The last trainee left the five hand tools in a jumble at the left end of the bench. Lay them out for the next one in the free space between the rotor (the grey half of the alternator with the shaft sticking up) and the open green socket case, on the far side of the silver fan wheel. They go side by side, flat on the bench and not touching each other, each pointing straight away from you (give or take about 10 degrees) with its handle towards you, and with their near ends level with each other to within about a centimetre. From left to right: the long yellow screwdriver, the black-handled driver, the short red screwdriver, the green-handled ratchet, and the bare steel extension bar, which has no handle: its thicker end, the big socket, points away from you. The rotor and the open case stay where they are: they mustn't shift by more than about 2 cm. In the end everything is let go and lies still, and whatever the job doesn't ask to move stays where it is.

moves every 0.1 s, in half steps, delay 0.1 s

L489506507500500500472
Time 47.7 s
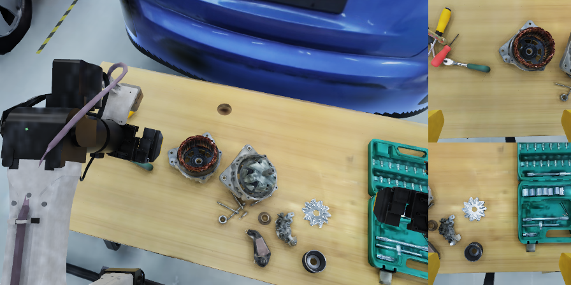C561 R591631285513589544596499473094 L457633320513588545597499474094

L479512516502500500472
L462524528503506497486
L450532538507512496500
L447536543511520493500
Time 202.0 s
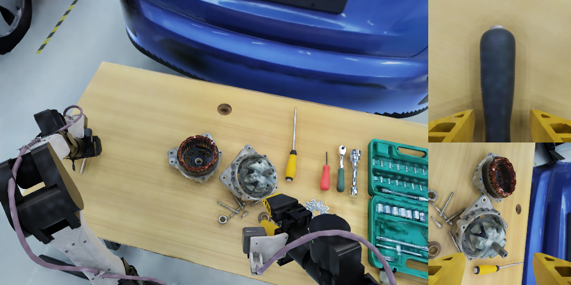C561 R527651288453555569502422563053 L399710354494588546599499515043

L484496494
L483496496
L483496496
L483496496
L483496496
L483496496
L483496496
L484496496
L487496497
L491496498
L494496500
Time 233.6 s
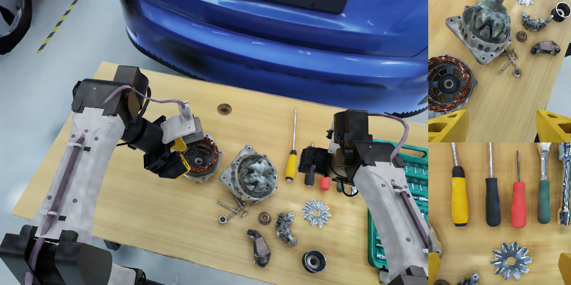C561 R573673323512594533596498471093 L485649317558581496520481404053

R500460508511498503500
R499468504509498502500
R501472504509498502500
R501472504507498502500
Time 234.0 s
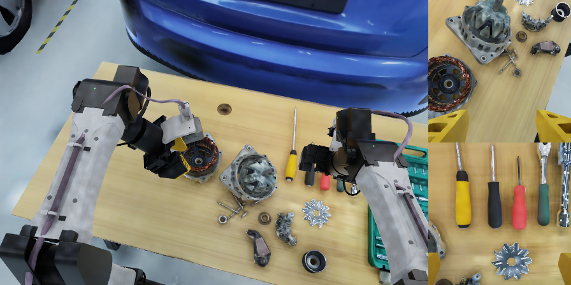C561 R573671323512593535596499472093 L485649317558581496520481404053

R501474504507500502500
R501474504507500502500
R501474504507500502500
R501474504507500502500
R501474504507500502500
R501474504507500502500
R501476504507500502500
R499482504
R499492502
hold
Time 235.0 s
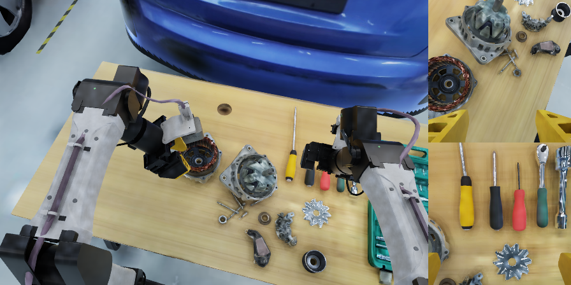C561 R573667324511592538596500472093 L485649317558581496520481404053

hold
hold
hold
hold
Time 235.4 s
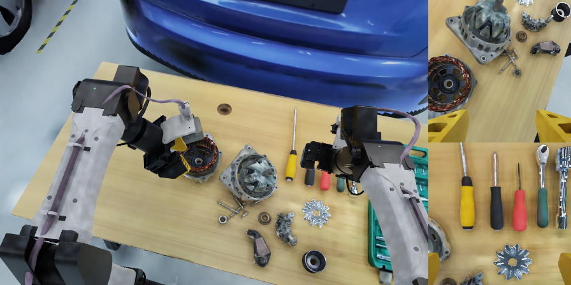C561 R573667324510592538596501472093 L485649317558581496520481404053

hold
hold
hold
hold
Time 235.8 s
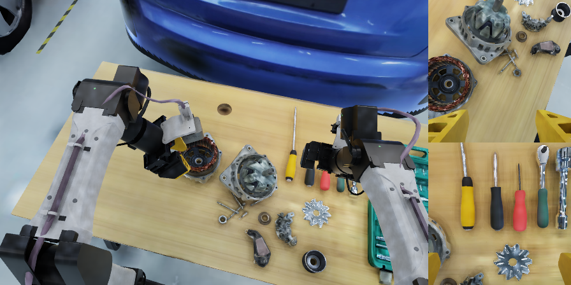C561 R573667324510592538596501472093 L485649317558581496520481404053

hold
hold
hold
hold
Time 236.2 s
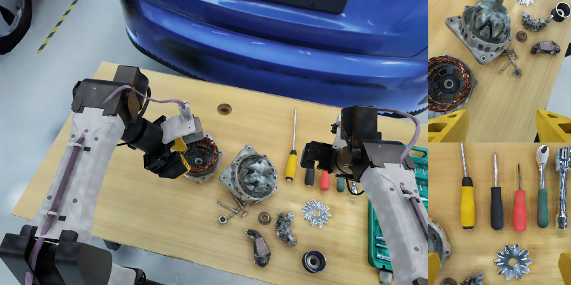C561 R573667324510592538596501472093 L485649317558581496520481404053

done
